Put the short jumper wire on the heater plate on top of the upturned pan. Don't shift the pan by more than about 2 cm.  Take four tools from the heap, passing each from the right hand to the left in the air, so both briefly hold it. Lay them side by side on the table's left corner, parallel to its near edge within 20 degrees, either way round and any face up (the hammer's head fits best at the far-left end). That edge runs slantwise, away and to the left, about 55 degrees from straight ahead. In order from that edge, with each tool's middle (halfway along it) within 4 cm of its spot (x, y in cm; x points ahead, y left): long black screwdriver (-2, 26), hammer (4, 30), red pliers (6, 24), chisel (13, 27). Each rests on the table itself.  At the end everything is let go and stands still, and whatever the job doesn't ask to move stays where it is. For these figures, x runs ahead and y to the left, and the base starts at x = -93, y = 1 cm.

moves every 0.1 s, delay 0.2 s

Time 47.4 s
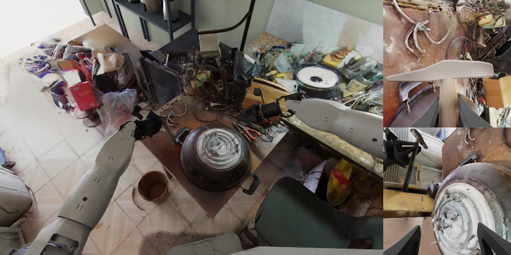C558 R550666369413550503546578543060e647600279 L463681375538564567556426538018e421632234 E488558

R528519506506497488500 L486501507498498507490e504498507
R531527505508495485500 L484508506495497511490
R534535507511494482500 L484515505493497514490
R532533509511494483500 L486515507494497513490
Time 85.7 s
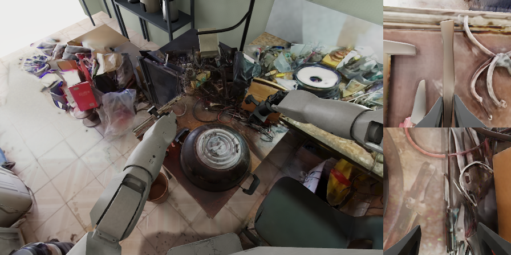C558 R576708395470593522557499582059e627600298 L456716389474586543570486570012e459627266 E488558

hold
hold
hold
R500504500500500500468 L500503499
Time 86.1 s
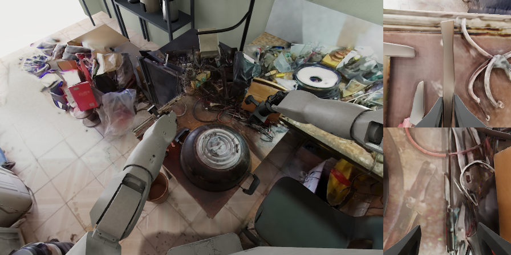C558 R576709395470593522557499582059e627600298 L456715389474586543570486570012e459626266 E488558

R500509500500500500468 L500507499
R499520499500500500481 L500513500
R496528498 L505516501
R495521497 L507509502
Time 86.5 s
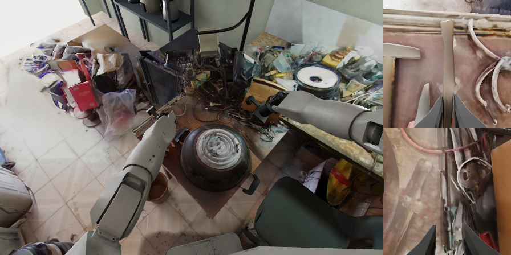C558 R578712396470593523558498581025e625602298 L454719388472586542570488571012e460626267 E488558

R494518497 L507506503500501500490
R495515500 L505506504
R500516502 L503506503
R498514500500501501500 L504505502
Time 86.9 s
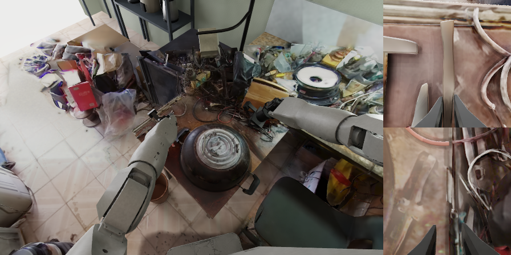C558 R577720395470593522558499582027e619606299 L455723388472586542570489571012e463623270 E488558

R495510498 L504503501
R496508499 L504503501
R498506501 L503503501
R498506502 L504502502
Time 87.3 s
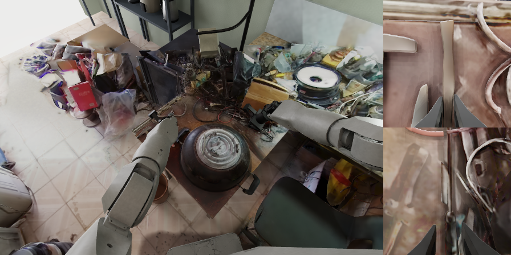C558 R577725395470593522558499581027e615609299 L455725388472586542570488571012e466621273 E488558

R497507500 L504502502
R496506499 L504500503
R496505499 L504502501
R498505498 L503502501
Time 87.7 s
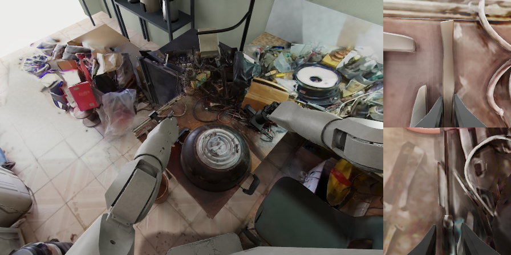C558 R577727396470593523558499581027e612610299 L455726388472586542570489571012e469619275 E488558

R498503499 L503502501
R498501499 L503502501
R498499500 L504502501
R498498500 L503502500
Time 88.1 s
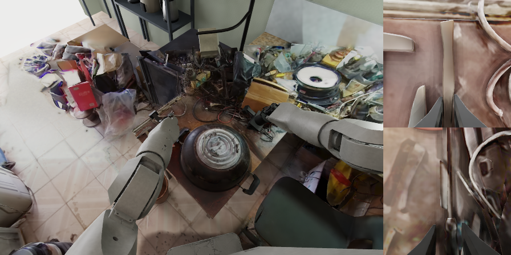C558 R577729395470593522558499581027e610611299 L455726389471587541570490571012e470618276 E488558

R498498500 L503502500
L502502499
hold
hold
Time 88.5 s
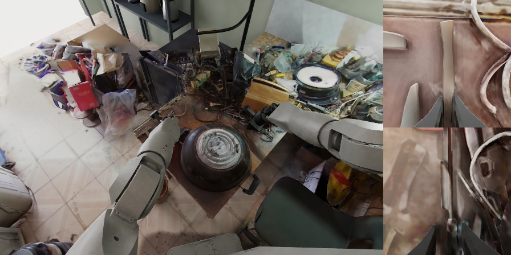C558 R577729395470593522558499581027e610611299 L457726389473586543570488570012e471618277 E488558

hold
hold
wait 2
R500499501500500500474 L500500500500500500514
R500499501500500500474 L500500500500500500509
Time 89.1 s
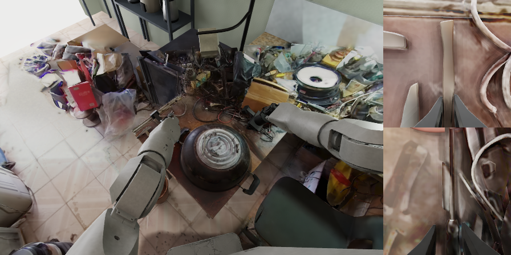C558 R576729395470593522558499581027e610611299 L457726389472586542570488570012e471617277 E488558

R500499500500500500486 L500500499500500499508e498502498
R500499500500500500487 L498501497e496503496
R501499500500500500487 L499502497
L498500498
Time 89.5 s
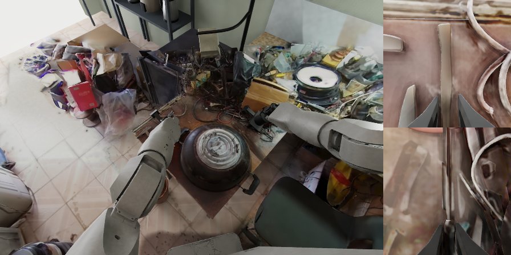C558 R576729395470593522558499581014e610611299 L457726390473586544571486569021e471617277 E488558

L499497498
R500499500 L499494498
R499492500 L499487499
R499485500 L499480499501500499500
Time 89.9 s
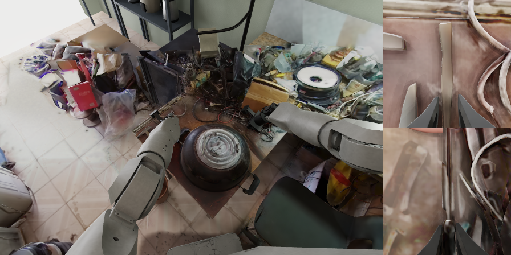C558 R576729395470593522558499581014e611611299 L457725390473586543571488569021e468620274 E488558

R500474499 L502471501503501496500
R504464503499501501490 L502469498504502494500
R503454505497503505490 L503469495505503491500
R499449504496505508490 L505470494506504489500
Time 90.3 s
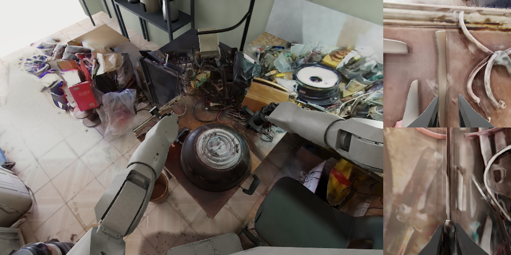C558 R573722392469593520557502582014e617607298 L459715390477586546571483568021e459627265 E488558

R496450500494506512490 L506473492507505487500
R494453497491506514490 L507473492507505486500
R492455495490507515490 L509473493508506485500
R491455496490507515490e517494491 L510472494508506485500
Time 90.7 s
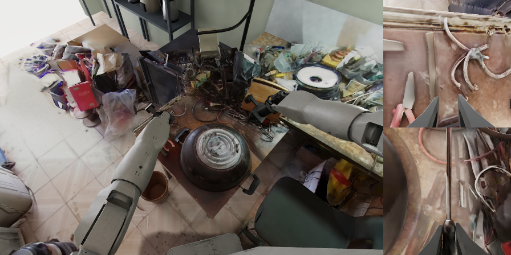C558 R571704392455588514561519577014e628601297 L461704387494584554570465562021e448633254 E488558

R486458494490506516490e514497490 L510471494508506485500e490509476
R483465489490507515490 L510471493508505485500e493509477
R479474481488506515490 L513472492508505485500
R475473482489506515490 L515473492508506485500
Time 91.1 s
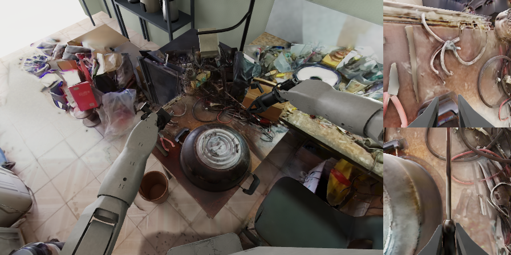C558 R564686391438578508562543566014e633598295 L463693386515576563564444553021e443636245 E488558

R471472484489507515490 L512472493508506485500
R469472484489507516490 L510470494509505485500
R469474483489506516490 L509469494509505486500
R470477481489506515490 L511471493508506485500
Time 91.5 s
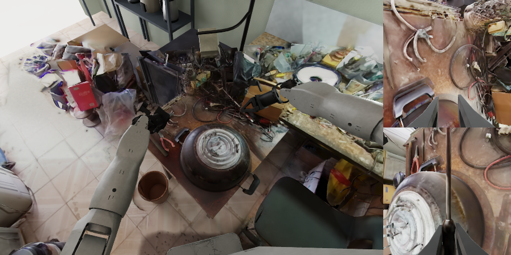C558 R552674385422562504555566552014e636600291 L468683383534564569555427540021e440638238 E488558

R469479481489506515490 L514473492508506485500
R467479481489506516490 L513473492508505485500
R466484481489505515490e501505494 L516476490508505486500
R466488480490505514490e499504495 L517480488507505487500
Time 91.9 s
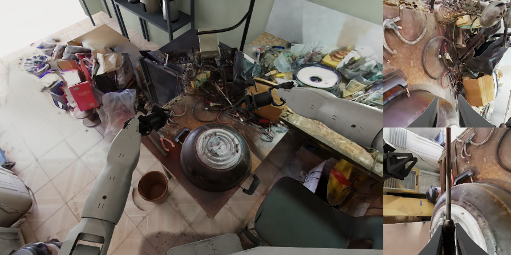C558 R541664379410544504543583536014e637603288 L472673381551547572541413528021e438639234 E488558

R475491487494503509490 L514486490505504490500
R475488491495504510490 L514486490505504490500
R470490489493505512490 L516483490506504488500
R472494486493504511490 L514485491505503490500
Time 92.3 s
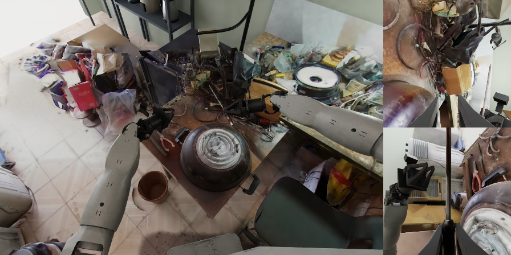C558 R530661374405531506531592523014e637606285 L478668377561533572529406519021e438641230 E488558

R470499481492502510490 L515488490505503491500
R472497485492503510490e493509496 L516485490506504490500e496499494
R474494488494504511490e493508497 L516485490506504490500e494498496
R483495493497502506490 L509491494503503494500
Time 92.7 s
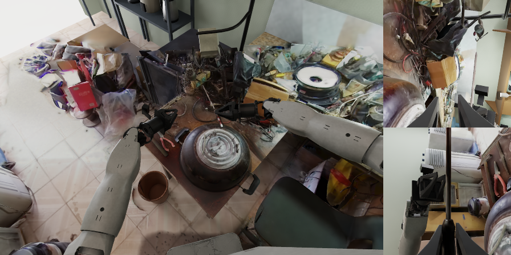C558 R520659368402517509518598511014e634610283 L482663374567519572516402510021e438642227 E488558

R486494495497502505490 L505491496503502495500
R487494495497502506490 L507489497503502495500
R486494494497502506490 L508491496503502495500
R486497492497501505490 L508492496502501495500e492497500
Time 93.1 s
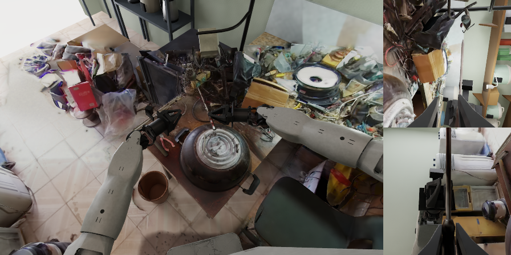C558 R514658366401509512510599507014e632613282 L486661372571511570510401506021e437642226 E488558

R489497494497501504490 L507494496502501496500e490496500
R492497497498501503490 L504495496502502497500
R492496498498501503490 L502491499502501497500
R491495497498501503490e493510492 L503490500502501497500
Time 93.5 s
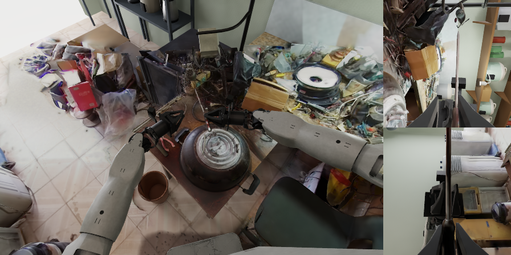C558 R510658364401505513505600503014e630615280 L489660369572506569505400504021e435641225 E488558

R491496496498501503490e492511491 L505492498502501497500
R493499494498500503490 L504493499502501497500e494496502
R495502493 L503494500e493496502
R499499497 L501495500
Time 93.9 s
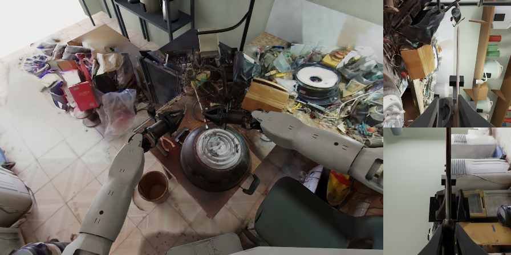C558 R508656364401502515502600501014e629618279 L489658369573502569501400502021e435641225 E488558

R500498499 L500495501
R500497500 L500494501
R499497500 L501495501
R500498500 L501496501
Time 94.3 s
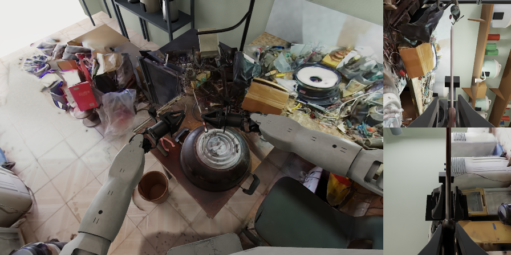C558 R507658362401502515502600500014e629618278 L489659369573503568502400502021e434641226 E488558

R500497501 L501497500
R500498501
hold
R499498500
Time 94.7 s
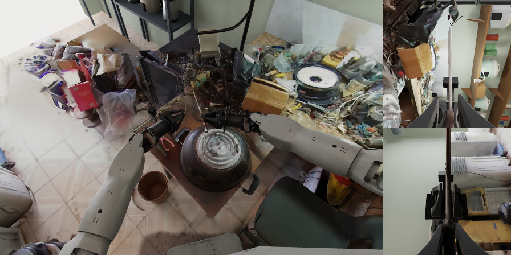C558 R507657362401501515501600500014e629618278 L489658369573502568501400501021e434640226 E488558

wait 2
L504499501500500500516
L507499503500500500516
L515498506500500500509
L522497508
L528498508
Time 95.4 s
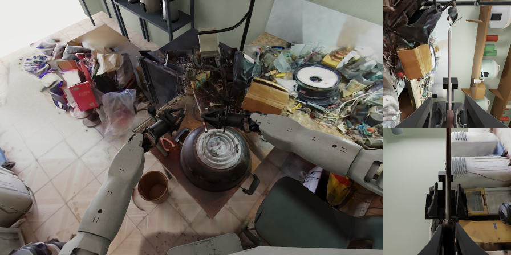C558 R507657362401501515501600500014e628618278 L490657370572501569501400501036e435641227 E488558

L528500507
L521502507
L513502505
L511502504
